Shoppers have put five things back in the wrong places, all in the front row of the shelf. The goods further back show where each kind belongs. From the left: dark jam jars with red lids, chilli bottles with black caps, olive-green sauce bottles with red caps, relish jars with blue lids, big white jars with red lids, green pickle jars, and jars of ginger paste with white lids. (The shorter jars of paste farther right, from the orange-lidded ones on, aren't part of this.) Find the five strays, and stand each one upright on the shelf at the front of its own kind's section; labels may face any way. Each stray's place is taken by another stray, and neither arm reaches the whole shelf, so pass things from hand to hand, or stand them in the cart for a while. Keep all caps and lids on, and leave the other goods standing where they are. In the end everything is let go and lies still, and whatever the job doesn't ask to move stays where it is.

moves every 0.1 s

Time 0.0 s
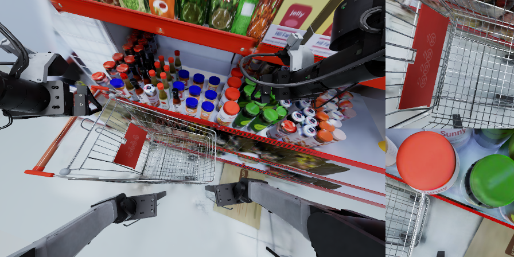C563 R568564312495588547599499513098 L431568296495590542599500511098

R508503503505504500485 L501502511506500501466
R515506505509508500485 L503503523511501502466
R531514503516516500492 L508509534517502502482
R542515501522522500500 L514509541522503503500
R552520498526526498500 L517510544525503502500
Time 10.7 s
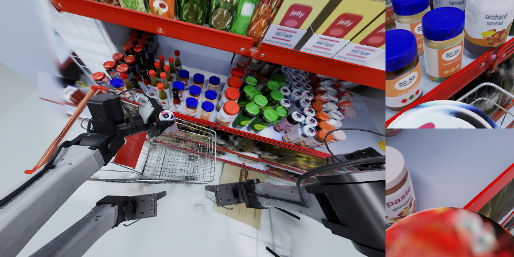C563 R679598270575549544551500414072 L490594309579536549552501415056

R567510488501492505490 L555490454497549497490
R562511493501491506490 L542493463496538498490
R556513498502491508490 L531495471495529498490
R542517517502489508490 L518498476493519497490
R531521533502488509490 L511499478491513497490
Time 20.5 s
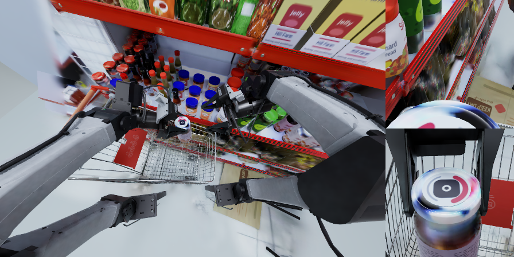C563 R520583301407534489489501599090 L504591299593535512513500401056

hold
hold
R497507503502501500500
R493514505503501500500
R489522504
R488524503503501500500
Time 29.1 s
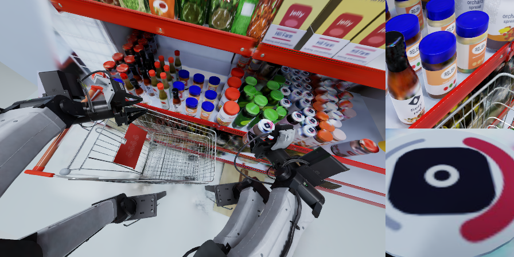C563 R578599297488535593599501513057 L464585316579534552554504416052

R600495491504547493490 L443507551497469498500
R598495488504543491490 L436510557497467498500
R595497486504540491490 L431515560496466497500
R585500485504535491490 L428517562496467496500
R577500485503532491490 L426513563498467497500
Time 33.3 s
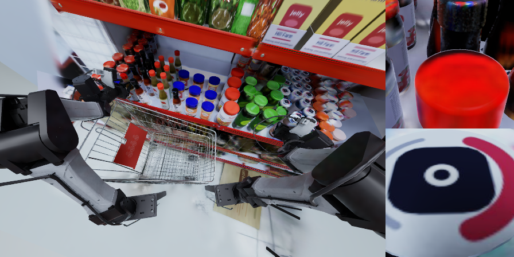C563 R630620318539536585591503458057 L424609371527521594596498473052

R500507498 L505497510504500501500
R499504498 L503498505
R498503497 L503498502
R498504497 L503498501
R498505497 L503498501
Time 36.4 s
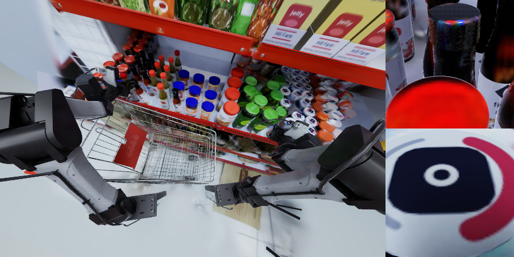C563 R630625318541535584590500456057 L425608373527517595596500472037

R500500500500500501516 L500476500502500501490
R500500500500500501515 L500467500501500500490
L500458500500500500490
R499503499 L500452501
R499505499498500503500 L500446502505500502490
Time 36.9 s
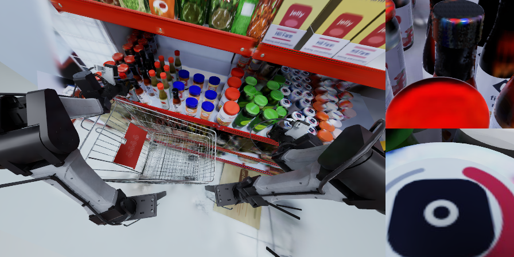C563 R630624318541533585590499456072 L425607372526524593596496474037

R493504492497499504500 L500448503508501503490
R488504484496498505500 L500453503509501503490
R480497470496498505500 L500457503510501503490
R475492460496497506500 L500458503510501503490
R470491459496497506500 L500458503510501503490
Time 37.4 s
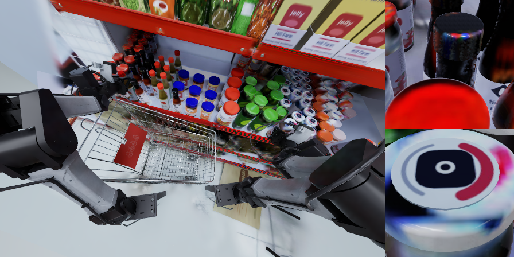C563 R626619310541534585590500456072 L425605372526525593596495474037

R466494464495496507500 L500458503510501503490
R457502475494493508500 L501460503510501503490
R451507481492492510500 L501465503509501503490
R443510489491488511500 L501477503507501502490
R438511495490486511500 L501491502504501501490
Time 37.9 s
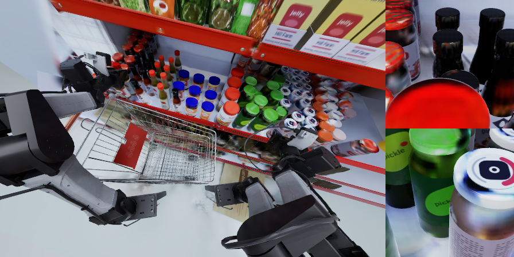C563 R612609302535532588593498463072 L425594373526518595597500474037

R431511498489482511500
R429512498488481510500 L501505500
R425506500488478508500 L501505500
R423497503489475505500 L501505500
R423489507491474503500 L500506500
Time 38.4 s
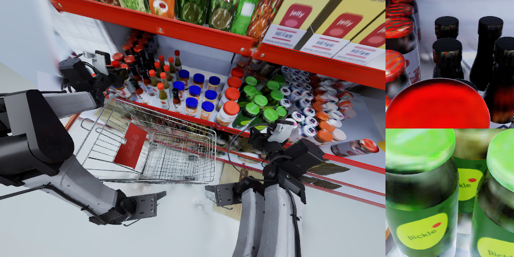C563 R581604306503537593600499497072 L425592373526516595596501473037

R425486508492474501500 L500507500
R427486511493477501500 L500507500
R429484514494480500500 L500507500
R431486519494486500500 L500507500
R434484523495491500500 L500507500
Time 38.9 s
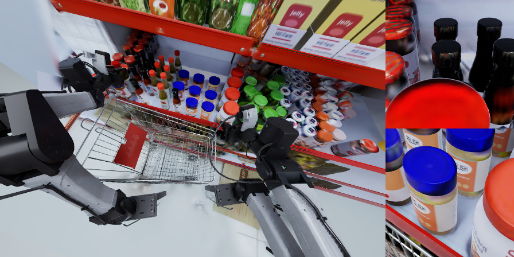C563 R545599311464545582592500540072 L425592373527516595596501473037

R436481528497498500500 L500507500
R437478531499503500500 L500507500
R440477530501507500500 L500507500
R445479528501510500500 L500506500
R461480522502510501500 L499505500
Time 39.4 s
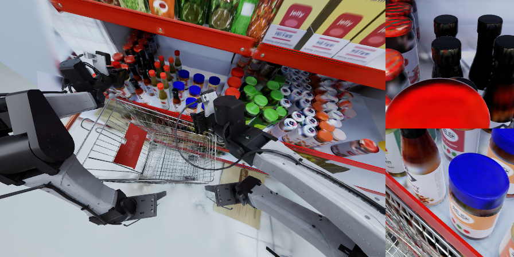C563 R514597320459552575588500548072 L425593373527517595596501473037

R472483517502509501500 L500503500
R490488511502508501500 L500502499
R500491508501506501500
R504493505501505501500
R504493504501504500500
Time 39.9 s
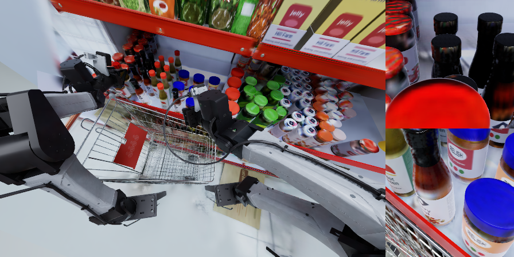C563 R509595322462551577590501544072 L425594373527517595596500473037

R503493504501503500500
R503493504
R502496503
R502500501
R502502499
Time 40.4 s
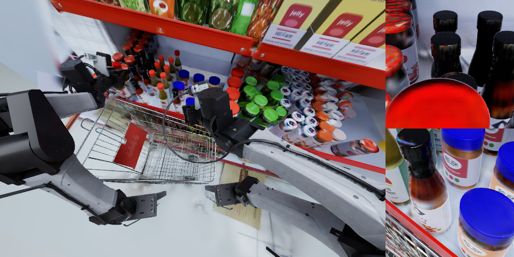C563 R510593323464550579591501542072 L425594373527517595596500473037

R501503499
R501502499
hold
hold
hold
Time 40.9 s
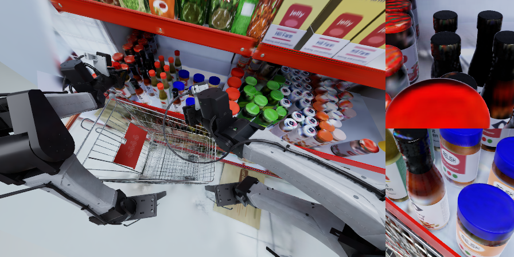C563 R510593323464551578591500541072 L425594373527517595596500473037

hold
L500493499499500500490
L500486497498500499490
L499472490
L497456483
L494443472
L490438462505500502490
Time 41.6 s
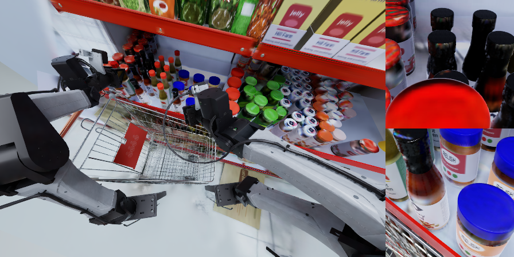C563 R510593323464551578591500541072 L424588368526521594596497474037

L487447454505498502490
L487464450502498501490
L492479449499495500490
L496486450498494500490
L510493457500491501490
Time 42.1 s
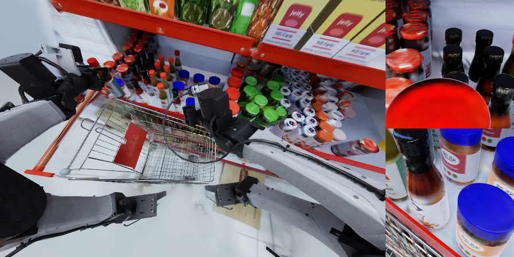C563 R510593323464551578591500541072 L420577349520518596598498480037

L519497466503488502490
L535511476505486502490
L550520485506487502490
L554522498506490501490
L547517507506491501490
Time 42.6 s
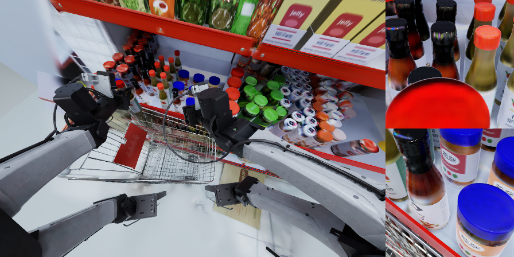C563 R510593323464551578591500541072 L442591340515523596599498485037

L530504526507492501490
L520502541507493501490
L511498551506494501490
L508487557507495501490
L507478556511496501490
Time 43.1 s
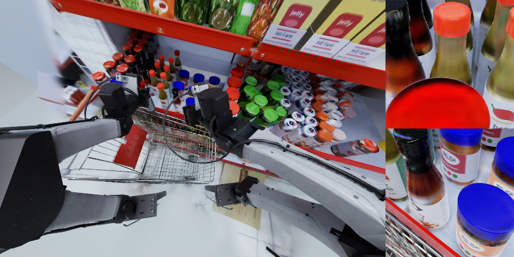C563 R510593323464551578591500541072 L453601354513526596599499487037

L508477554512498500490
L505490540510498500490
L503503527507498500490
L500506515505498500490
L500504511504498500490
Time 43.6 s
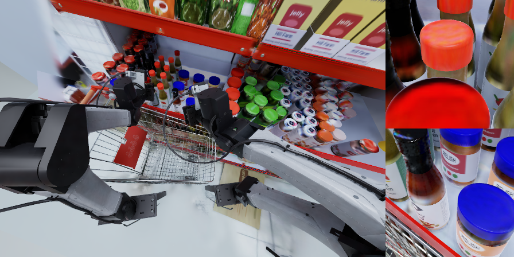C563 R510593323464551578591500541072 L456606365514524596599499486037

L499493509505498500490
L499485508507498500490
L499483508507498500490
L499484508507498500490
L499485507506498501490
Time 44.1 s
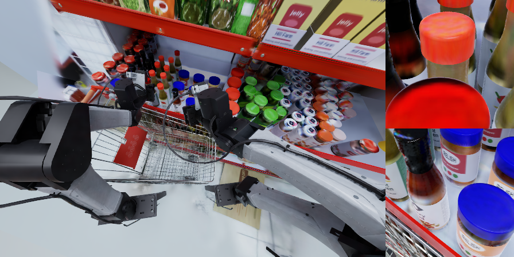C563 R510593323464551578591500541072 L456606365514523596599499486037

L499486507505498501490
L499488507505498500490
L499490506504499500490
L499493504
L500497501
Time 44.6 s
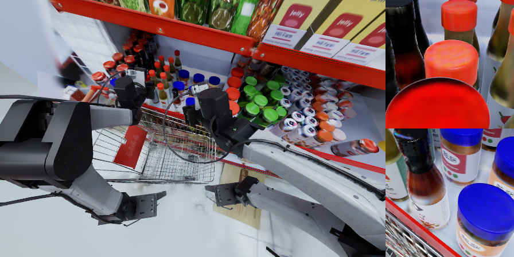C563 R510593323464551578591500541072 L455603367512519598599500488037

hold
hold
hold
R496496505505506503491 L500507500
R491492510510511506491 L500512500501500500490
R484495513514516508494 L500517500
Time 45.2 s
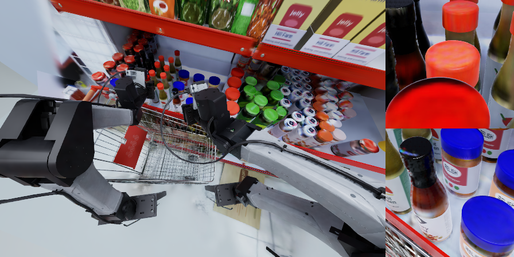C563 R507591324465545582592501538064 L455604367512518598599500488037

R483502513515519508500 L500521499499500500490
R484508512516522507500 L500526495494500500490
R486508511516524507500 L500531491491500500490
R486506510517526506500 L500526491492500500490
R486505509517526505500 L500525491492500500490
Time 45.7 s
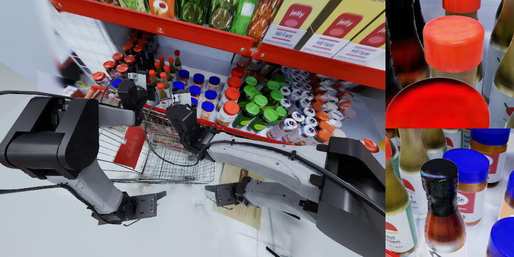C563 R496597327481530594598499520063 L455608368512518598599500488037

R486503508514522504500 L500525491492500500490
R486500508512518504500 L500525491492500500490
R496496505508513504500 L500525491492500500490
R502497503505509503500 L500525491492500500490
R506498501503506502500 L500514494496500500518
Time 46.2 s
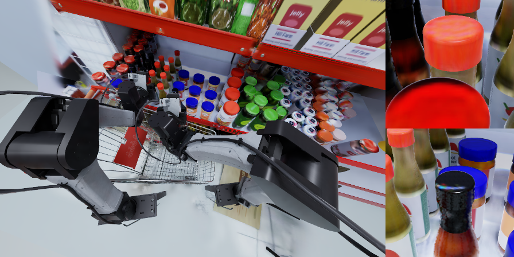C563 R490598329494519598600500506063 L455608368512518598599500488037

R505500500502504501500 L500503497499500500518
R504502500501503500500 L500503498499500500516
R503504500 L500506497
R503506500 L500510497495500500500
R502506499 L500513497494500500500
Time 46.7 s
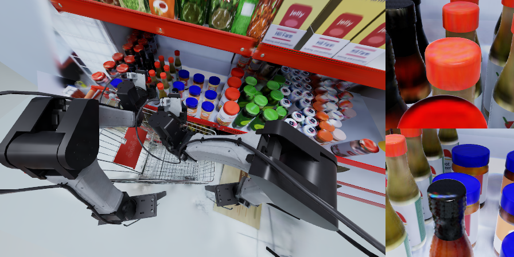C563 R491597329497517598600501503063 L455605368512513598599501488054

R501505499 L499511488494500500500
R500503499 L498509479494500500500
R500503499 L496503460494501500500
R500503499 L494491448496501501500
R500503499 L485490448494501501500
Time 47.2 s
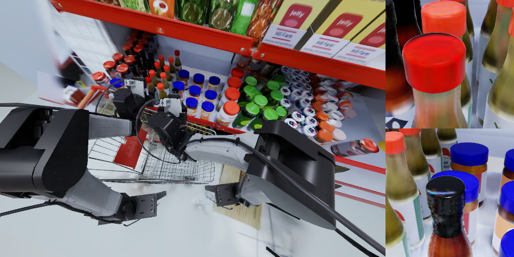C563 R491598329497517598600501503063 L455605355512517598599500488054

R501502499 L476496455490502501500
R500502499 L455510471484501501500
R501502500 L442525480477502502500
L432531488474503502526
L430525492474504501526
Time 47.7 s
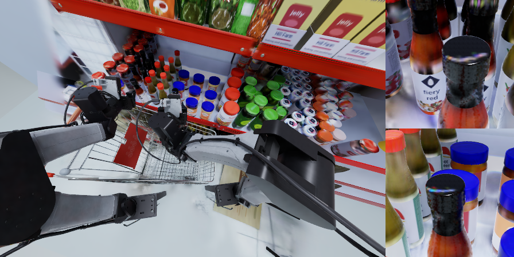C563 R491598329497517598600500503063 L430601347505527596600501495072

L434516494477506500515
L440520494478506499500
L457525494480506498500
L472525494483506497500
L491523493487506497500
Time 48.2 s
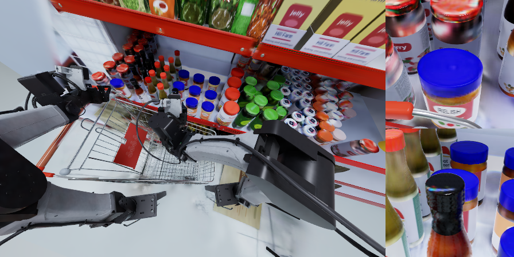C563 R491598329497517598600500503063 L405599349501539592600504497080

L502519494490506497500
L506518493492505496500
L506516495493504496500
L505514496494504497500
L504513496494504497500
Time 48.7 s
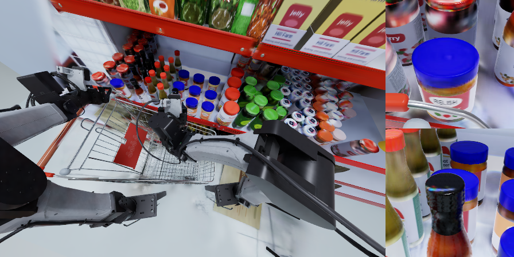C563 R491598329497517598600500503063 L405601348505543590600503494080

L504512496495503497500
L502509496496502498500
L501505497
L499503498
hold
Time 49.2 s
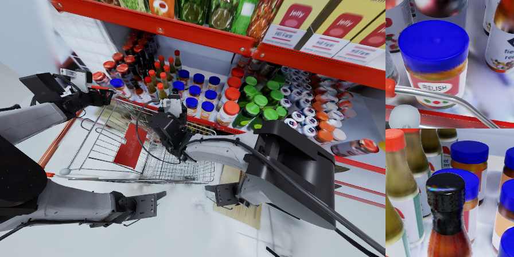C563 R491598329497517598600500503063 L406604347508547588600500491080

hold
hold
L499498501
hold
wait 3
R498505507501500501500 L500506503495500500500
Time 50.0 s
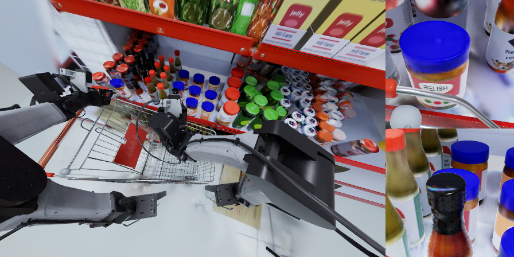C563 R491598329497517598600500503063 L406603347508547588600500491080

R496509515501499502500 L501511506490502500500
R495521527 L501514511486503500500
R496527537502499502500 L501516512483503501500
R495526539503499502500 L504519512482503501500
R492520537504498503500 L506520512481504501500
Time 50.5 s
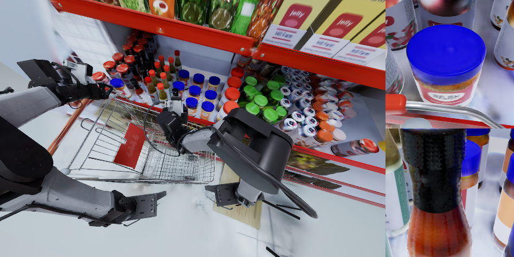C563 R492614339499521598600497502063 L404604354510557582599500487080

R491509531504498505500 L507521510480504501500
R491503527504498505500 L505521509480503502500
R492502525504498505500 L506521507480503502500
R493505523504499503500 L506521506481503502500
R494506521503499502500 L506521507482503502500
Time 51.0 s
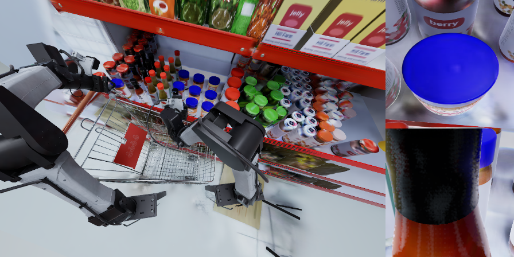C563 R491621348497520598600498503063 L403607363512570571598500482080

R495505518503500502500 L506522507482503502500
R496498513503500502500 L506524510484503502500
R496493509503500503500 L507526512486503502500
R496491506503500502500 L509528511489502502500
R496491505503500502500 L509529510491501501500
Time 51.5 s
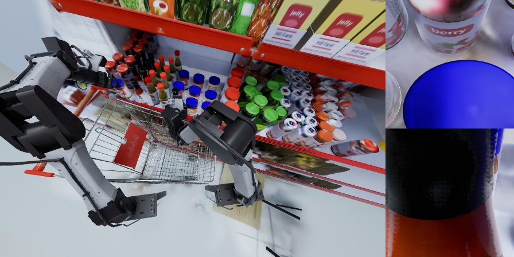C563 R491624351497520598600498503063 L403612371513577562598501479080

R497491505502500502495 L509527508493500501500
R497492505502500502495 L507524510495500501500
R497493505502500502495 L506525510496499501500
R499496503 L505529510496499501500
R500499501501500500460 L505528508496498501500
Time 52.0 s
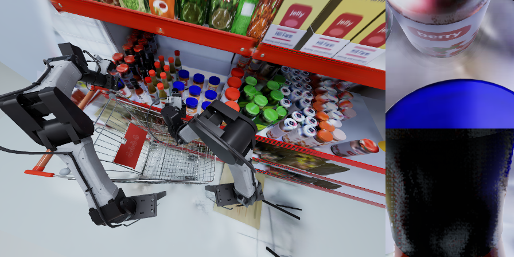C563 R490621352497518598600500503052 L405621375514579559597500477080

R500501500500500500460 L505521509
R500502500500500500460 L505511508
R500502500499500500460 L504504507
R499496501501500502460 L503502505
R499489502503500503490 L502503503
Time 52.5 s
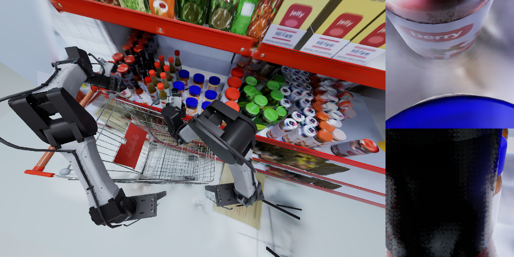C563 R490621352497517598600500503047 L406623377513579559597501477080

R498489502503500503490 L503504502499499500495
R499490502503500503490 L503505502498499500495
R499490502503500503490 L503505501498499500495
R499490502503500503490 L502505500
R499490501503500503490 L501504497498499499460
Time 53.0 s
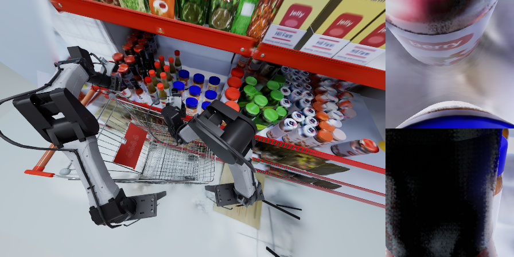C563 R490621352497517598600500503047 L406624378513580559597501478070

R499490501503500503490 L501503497498499499460
R499484501502500502490 L500502497499500499460
R500479500501500501490 L500502497499500499460
R500469500 L500500498500500500460
R501459500500500500490 L500498499
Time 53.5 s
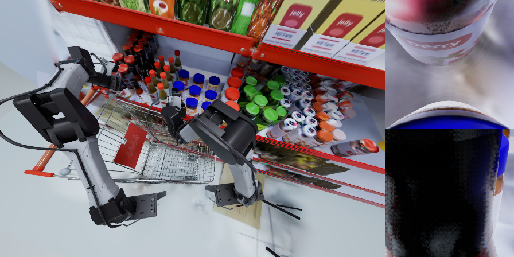C563 R490621352497519598600499504047 L406624378513580559598501478066

R501453500
R500447501503501504490
R499451502505501506490 L499498499
R498457502506501506490 L499498499
R498462502506501506490
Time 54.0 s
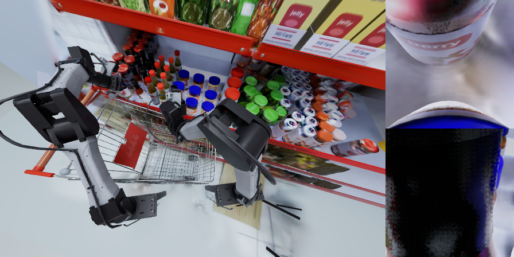C563 R491617352497523597600495504047 L406624378513580559598501478066

R498464502506501506490
R498463502506501507490
R498462502506501507490
R497464502506501507490
R497470502506501507490
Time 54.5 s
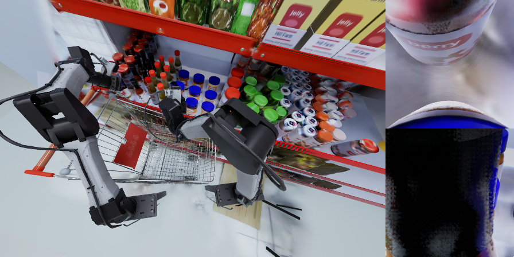C563 R490610352496520598600498504047 L406624378513580559598501478066

R499483502504501504490
R501496501
R502503500
R501503499
R501503500
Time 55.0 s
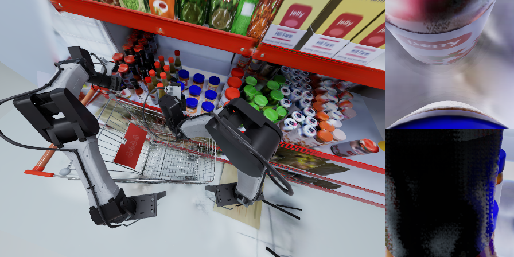C563 R490607353497517598600500503047 L406624378513580559598501478066

R501503500
R501503500
R500504499
R500505499
R501505499
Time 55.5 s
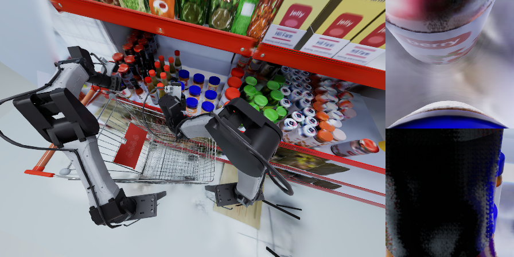C563 R490606353497516599600501503047 L406624378513580559598501478066

R501505500
R501505499
R499505489 L502492502502494500490
R497504480 L503485503504488500490
R493502464499498499490 L507478501505482500490
R487495453500496500490 L512470500506479500490
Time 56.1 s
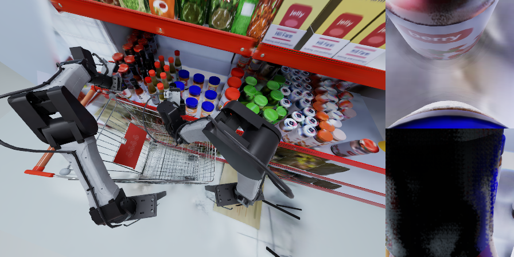C563 R489611346496519598600497505047 L408624376507581559599500488066

R486485445501494502490 L515459500508479500490
R488478444502493504490 L516448502510480501490
R503476447501491503490 L511435504514482502490
R517479451501489502490 L504423505517484503490
R541481461500488500490 L499415504519486504490
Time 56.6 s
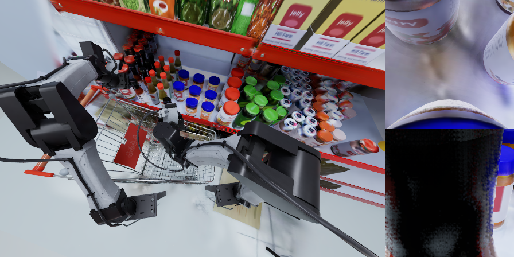C563 R488606323481519596598498519047 L417616372497582558600499506066

R556482470499487499490 L499412504520487505490
R562483478498488499490 L499419492518489505490
R562486482498490497490 L502429481516492504490
R554493482496491495490 L502444468512494503490
R549503480494491492490 L499453462510496503490
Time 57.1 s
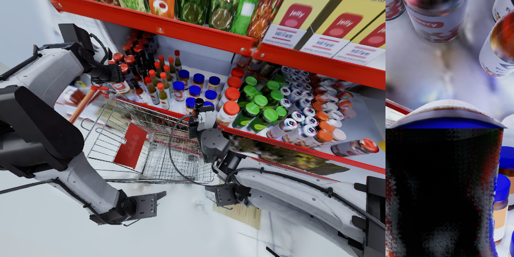C563 R516594315475515596597503525047 L418600362490578561599500516066

R547508480493493491490 L499460457509497503490
R547512479492495491490 L501464455509497503490
R547512480492498492490 L512470458509499503490
R546510481492500492490 L525475463509501503490
R537508485493501494490 L548484476510507503490
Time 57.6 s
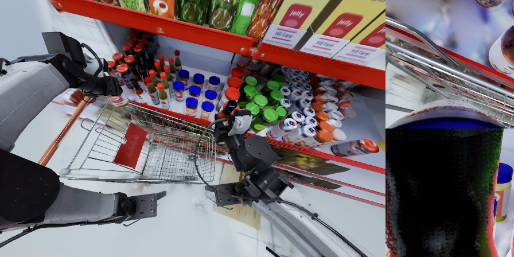C563 R540588309481512597598504519047 L424598340490582557599501516066

R527507489494501495490 L567493486510511503490
R510508493494498496490 L579498494510515502490
R498508496495495496490 L580499498511515501490
R493503497497494497490 L576497499512514501490
R493499498499495498490 L575496500513514500490
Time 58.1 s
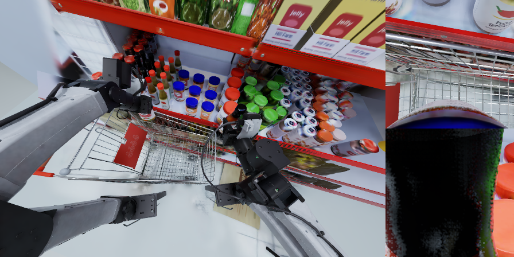C563 R546590307484517597599501516047 L459608329504586552600501490066

R494496499500496499490 L572495507513513499490
R494496499500496499490 L569495513513513499490
R496495499 L555494533513508498490
R497495500 L544498550511504498490
R498494500 L531495565511500498490
